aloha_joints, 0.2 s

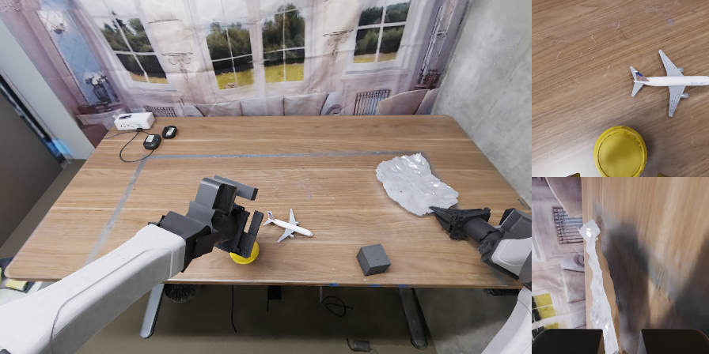R joints -42 133 71 34 -48 67, 475 -470 22, 94 16 -31, -30 -8 -95, 2. L joints -24 86 57 -21 0 0, 336 99 92, 59 -26 -76, -41 -91 0, 74. Camera 23 15 645, 69 2 -73, 1 -100 -2
[-0.423, 1.499, 0.996, -0.367, 0.002, -0.002, 1.00, -0.729, 2.327, 1.246, 0.592, -0.841, 1.163, 0.03]

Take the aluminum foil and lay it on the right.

[-0.423, 1.529, 0.985, -0.327, 0.004, -0.004, 0.99, -0.729, 2.327, 1.246, 0.592, -0.841, 1.162, 0.31]
